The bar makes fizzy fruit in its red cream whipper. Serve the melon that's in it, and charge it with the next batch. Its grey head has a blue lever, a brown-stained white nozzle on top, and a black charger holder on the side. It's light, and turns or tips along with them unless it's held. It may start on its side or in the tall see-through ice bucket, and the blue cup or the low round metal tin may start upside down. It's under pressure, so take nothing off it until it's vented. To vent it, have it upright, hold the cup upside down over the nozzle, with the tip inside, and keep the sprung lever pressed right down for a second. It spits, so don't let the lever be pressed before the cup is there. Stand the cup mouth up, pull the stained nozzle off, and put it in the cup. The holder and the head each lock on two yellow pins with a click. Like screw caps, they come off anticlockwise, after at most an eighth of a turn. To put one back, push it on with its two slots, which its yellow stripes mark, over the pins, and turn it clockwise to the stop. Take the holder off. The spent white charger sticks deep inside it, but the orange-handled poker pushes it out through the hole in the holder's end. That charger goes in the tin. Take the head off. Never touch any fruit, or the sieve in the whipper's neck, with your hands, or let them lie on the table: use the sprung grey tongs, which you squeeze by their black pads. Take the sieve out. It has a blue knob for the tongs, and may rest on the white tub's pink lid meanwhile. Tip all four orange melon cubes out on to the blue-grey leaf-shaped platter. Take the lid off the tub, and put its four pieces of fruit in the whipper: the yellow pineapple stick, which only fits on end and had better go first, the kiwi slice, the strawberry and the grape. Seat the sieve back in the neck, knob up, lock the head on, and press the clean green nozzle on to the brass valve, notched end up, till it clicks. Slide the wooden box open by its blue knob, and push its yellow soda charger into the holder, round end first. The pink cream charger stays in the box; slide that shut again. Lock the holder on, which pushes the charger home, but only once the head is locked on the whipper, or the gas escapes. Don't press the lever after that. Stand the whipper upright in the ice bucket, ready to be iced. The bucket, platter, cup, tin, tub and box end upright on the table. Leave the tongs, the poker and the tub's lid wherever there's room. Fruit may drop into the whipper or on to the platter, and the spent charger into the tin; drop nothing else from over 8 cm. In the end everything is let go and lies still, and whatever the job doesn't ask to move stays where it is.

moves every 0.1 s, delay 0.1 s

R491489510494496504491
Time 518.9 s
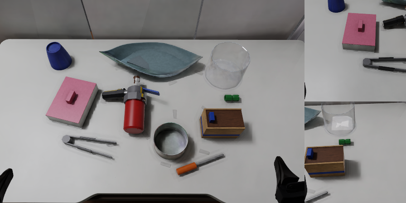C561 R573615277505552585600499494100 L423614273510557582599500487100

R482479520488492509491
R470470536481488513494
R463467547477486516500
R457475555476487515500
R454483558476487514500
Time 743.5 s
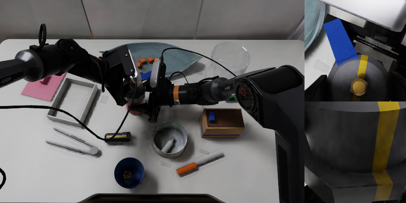C561 R484666340408536514515500599062 L487647340560579515525500403056

L499505495501524502490
L499505496501517502490
L499506497500511502490
L499506497501507502490
L499506497502507502490
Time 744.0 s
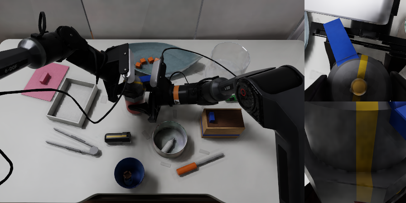C561 R484666341408536514516501599062 L487647340562579504508499400056

L499506496502506502490
L499506496502506502490
L499505497502506502490
L499505497502506502490
L499505497502505502490
L500504496502505502490
L500504496502505502490
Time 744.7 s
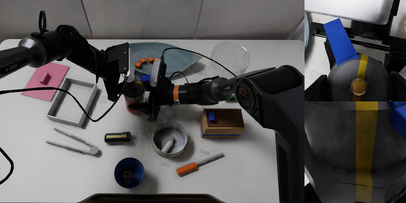C561 R484666341408536515516501599062 L487647341562578504507499400056

L500504497502504501490
L500503498501502501490
L500503499499500500490
L500503499499500500525
L500503499499500500525
L499500502496493499516
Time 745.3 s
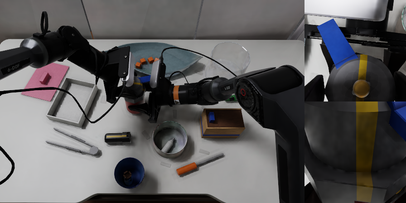C561 R484666339407536512511494599062 L487650339559580501493506400078

R501501504494504500490 L501494504492486497500
R501501504493505500490 L500494504491484497500
R501501504494504500490 L500494504491485497500
R501501504496504500490 L500495504492486498500
R501500504497503500490 L500495504493488498500
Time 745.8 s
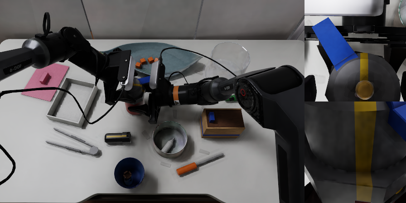C561 R484666339407536512512498599062 L487650339560580501496504400079

R501500503498502500490 L500496503495490498500
R501502503 L493487502496493499500
R501503503 L486480501498495500500
R501503502 L481474499
R501502502 L478473496
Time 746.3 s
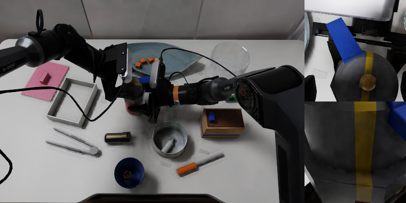C561 R484666340408536512513500599062 L485644341561579505506501400079

R501502502501501500514 L485483495
R501502502501501500506 L491492496
R501502502 L495495493500489501512
R501495504 L497493488502476501512
R501493505501501502525 L494493484504462499507
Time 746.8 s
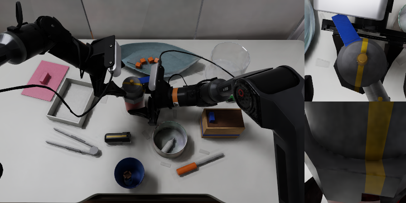C561 R484669339408538512513500599068 L479640338560580510516501401091

R501493504501501502525 L493494483507455496500
R501494504501501502514 L490499482508454492500
R500494503 L490503483509455490500
R510491501 L491509485509459489500
R521488499 L492512486509463489500
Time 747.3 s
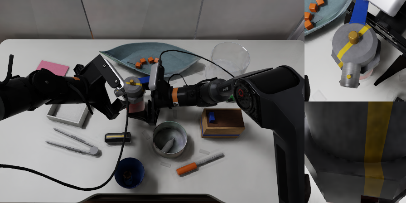C561 R484668339408537512513500599092 L476641329546572551569507428091

R531481498500501500500 L495518489511469489500
R535477496500501499500 L498521491512473488500
R543478499497512496460 L510526498516478488500
R551480502493523493460 L518530504518481488500
R563487505489536489460 L528527512519485487500
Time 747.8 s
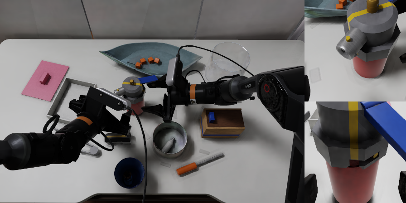C561 R500660339411540522524501597060 L476652325529557577592505462091

R573491508486545487479 L534521518520488485500
R579493507485550487492 L528509515515494488500
R580492506485551489500 L520499509509498491500
R580491505483552493500 L511496503504500495500
R579491504482552497500 L509496501502501497500
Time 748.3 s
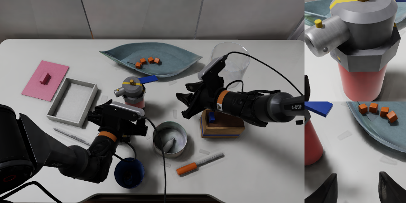C561 R529655341447560560578507562039 L482659330525541588596501473091

R575492501480552502500 L509497501502501498500
R571495497479551506500 L509498501502501498500
R563499495477549510500 L508498500
R557500497477548514500 L504499500
R548500499477546518500 L502499500
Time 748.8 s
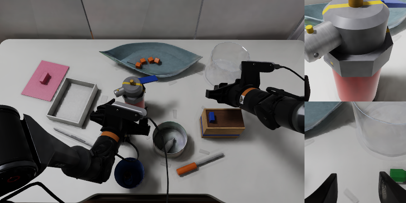C561 R557653341488577563597521493039 L484658330526539588596500472091

R541501498477544521500
R533506498476542524500
R529513498474541526500
R524518498473541530500
R518518499473540533500
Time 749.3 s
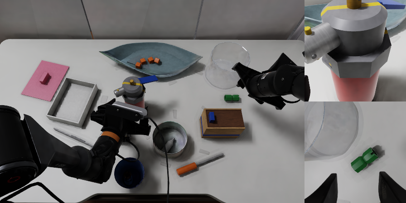C561 R572655341493591540563535431039 L485658330526539588596499472091

R511522500473538535500
R506526500472535536500
R503528501472533538500
R501526503473531540500
R500520505477528539500
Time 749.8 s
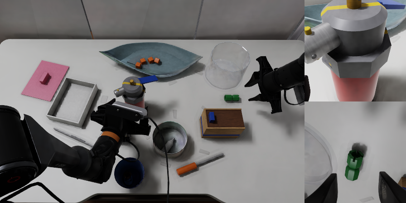C561 R577666343462591517504520402039 L485658330526539588596499472091

R500514507481525537500
R498506505488515524500
R497500502493507514500
R496497499497502506500
R495497498498500504500
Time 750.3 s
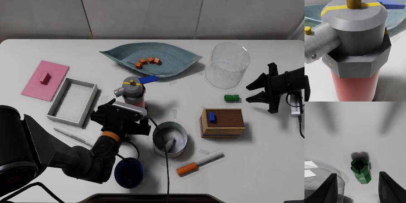C561 R578670346440579516479503402039 L485658330526539588596499472091

R496498498498500503500
R496498497498499502500
R497499498
R498499499
hold
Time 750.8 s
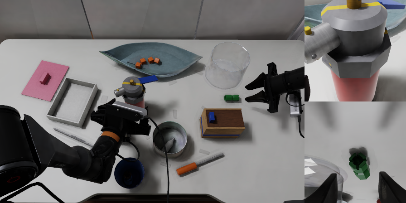C561 R577669345439578515479501402039 L485658330526539588596499472091

hold
hold
hold
R495506500 L501506505
R490512501500498500500 L501511510
R485517503500497500500 L502517516499499501500
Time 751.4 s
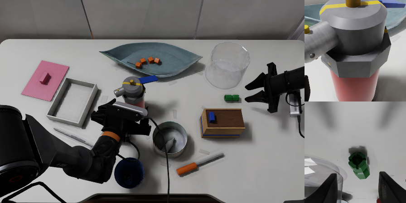C561 R576670345438578514479500402039 L485660330526539588596500471091

R482521504500497500500 L502519521
R484519504 L503516523
R487516504 L503514522
R491512504 L503510518
R492510502 L502508514
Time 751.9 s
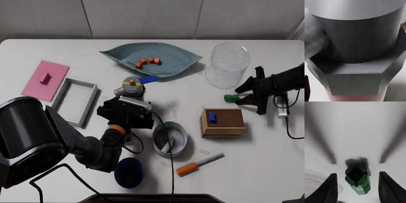C561 R570677347438577511482500402039 L487665339525539589596501472091

R495507500 L501506508
R497505499 L500505504
R498504499 L499504501
R498503499 L498504501
R498503498501500500470 L498503501498499500460
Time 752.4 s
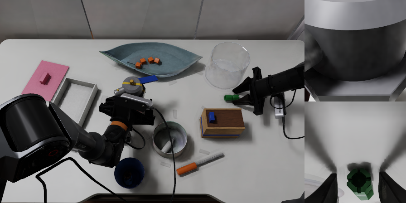C561 R569678347438578512482500402039 L487666340525539589596501472091

R498503499500500500470 L498503500498499500460
R499502500500500500483 L498503500499499500474
R500502500500500499488 L499502500499500500491
R501502500500500499488 L499502500499500500490
R500502500500500499488 L499502500499500500490
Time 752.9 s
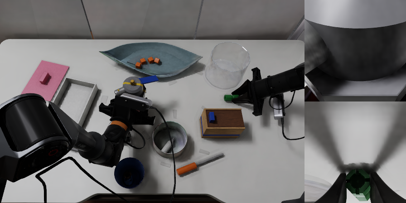C561 R569678347437577512482500402022 L487666341525539589596500473062

hold
L499502500
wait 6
R503493498
R506485497501499500490
R507470493510496499490
R508455489519493498490
R506444485531489496490
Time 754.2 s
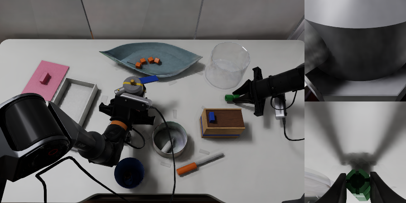C561 R569673344438577515486507401022 L487666341525539588596500472062

R504440484538488494490
R491440485543482490490
R479441488544478487490
R467442490544473484490
R458444491544470483490
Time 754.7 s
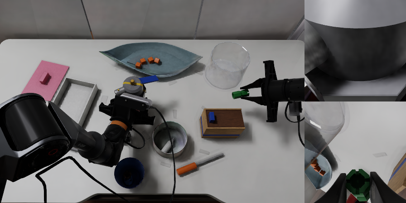C561 R565651338441570540514557419022 L487666341525539588596500472062

R449448494542466483490
R444451496540464484490
R440454497538463485490
R438455496538462487490
R436459498537462488490
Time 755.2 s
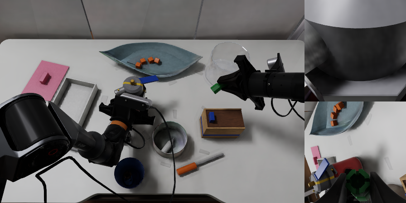C561 R541635335433561542557579477022 L487666341525539588596500472062

R436460501536461489490
R434460504536461491490
R433463503535461492490
R430471503534459492490
R429475503534458492490
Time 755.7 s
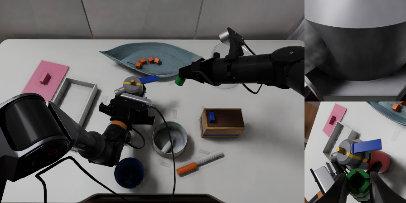C561 R514623335421554529561565546022 L487666341525539588596500472062

R432484503534456491490
R437491503534456490490
R450504504531459488490
R461513505528462487490
R477517504520473490490
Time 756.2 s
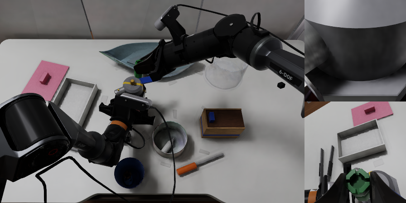C561 R489624338419559506527527593022 L487666341525539588596500472062

R488517502512482494490
R496508500506491497490
R499499500503495499490
R500492500503497500490
R500490500502497501490
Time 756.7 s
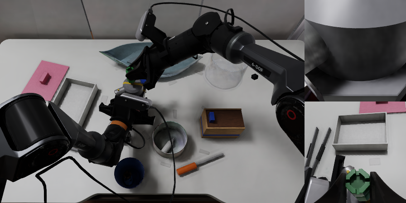C561 R486630339422563501515517597022 L487666341525539588596500472062

R500491500502497501490
R500491500502497501490
R501494500
R502496500
R502498500
